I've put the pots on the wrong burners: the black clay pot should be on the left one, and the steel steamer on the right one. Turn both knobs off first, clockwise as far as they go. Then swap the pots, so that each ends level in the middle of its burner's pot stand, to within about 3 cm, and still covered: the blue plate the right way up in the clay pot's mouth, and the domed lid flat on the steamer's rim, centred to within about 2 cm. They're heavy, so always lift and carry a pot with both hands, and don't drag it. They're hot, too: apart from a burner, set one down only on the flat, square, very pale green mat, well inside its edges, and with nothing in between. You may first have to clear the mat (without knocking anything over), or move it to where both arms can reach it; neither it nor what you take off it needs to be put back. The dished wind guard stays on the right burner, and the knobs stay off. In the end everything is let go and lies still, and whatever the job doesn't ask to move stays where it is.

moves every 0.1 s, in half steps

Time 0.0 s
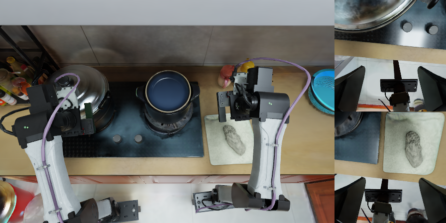C564 R559660327493589545599501512087 L423661313496588546599499511087

R482508497500492500500
R466518494500486500500
R434532489500472500500
R411534486506462500500
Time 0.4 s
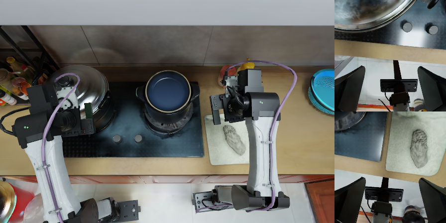C564 R553666326489591540598502521087 L423661313496588546599499511087

R389538481510452502500
R377542482512448503500
R371546484512446505500
R368548486512444505500
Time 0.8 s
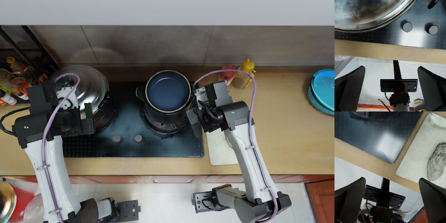C564 R533676321478592534587503549087 L423661313496588546599499511087

R368550486512446505475
R367548484512446505475
R367548480512448505485
R367554480510450502500
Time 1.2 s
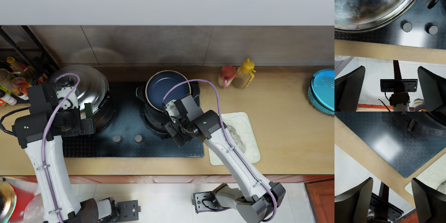C564 R512686315468591527569502573063 L423661313496588546599499511087

R373560482506452500500
R377562484506454498500
R380560497506452496500
R378560505504448496500
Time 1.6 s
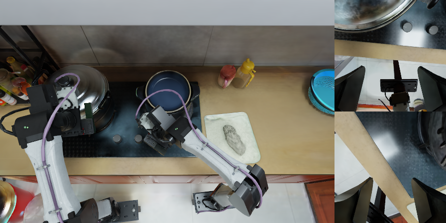C564 R493698310466592517548501588063 L423661313496588546599499511087

R383554529502444494500
R380536551502442498500
R393520563504444502500
R409518558502446500500
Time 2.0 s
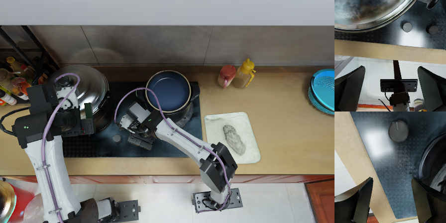C564 R476707319466594508524501597063 L423661313496588546599499511087

R432530541500452496500
R447542530496458492500
R470558509494470492500
R478564497494480494500
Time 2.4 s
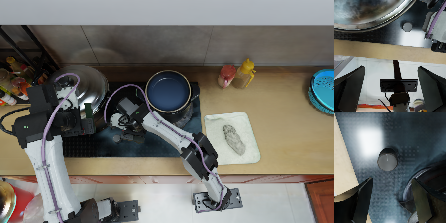C564 R467714326467594503508500600063 L423661313496588546599499511087

R484556489496488496500
R482554489496490498500
R482556489496492500500
R484558489496494500500
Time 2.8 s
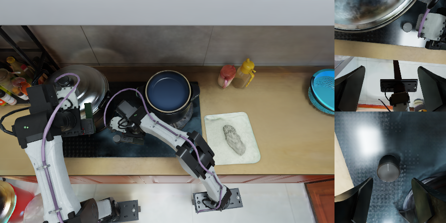C564 R465721325468595501505501600063 L423661313496588546599499511087

R488544489496494500500
R488528491
R490516492
R494514490
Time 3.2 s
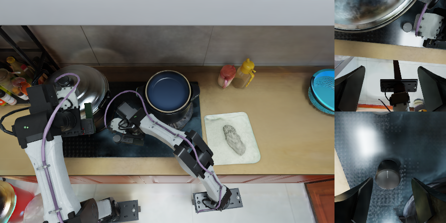C564 R465724325467594501505500600063 L423661313496588546599499511087

R495514488
R497514488496496498500
R498514490
R498510492
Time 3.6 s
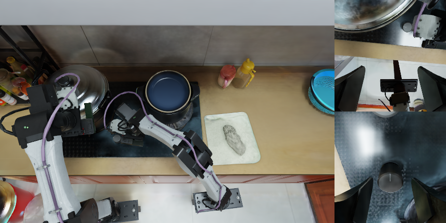C564 R464725324467594500504502600063 L423661313496588546599499511087

R500506496
hold
hold
hold
R502502498500500500486
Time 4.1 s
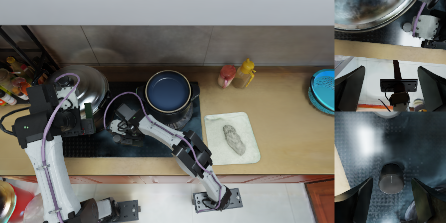C564 R464725324467595499503502600060 L423661313496588546599499511087

R500504498500500500486
R500504498500500500469
R498500500502500500477
R498500500502500500486
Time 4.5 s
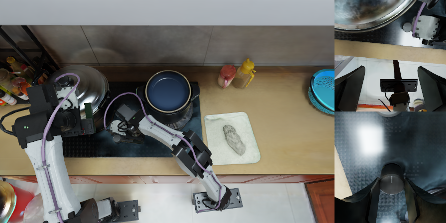C564 R464726324468595499503502600039 L423661313496588546599499511087

R498500500500500500489
R498500500500500500489
R498500500500500500489
R496500500502518506490
R496500502501536512490
R496498504505564520490
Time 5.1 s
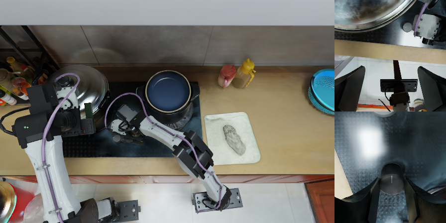C564 R464726324465594503511501599039 L423661313496588546599499511087

R496498506507584526490
R496498508509598526490
R496496510511604525490
R498496510513608521490
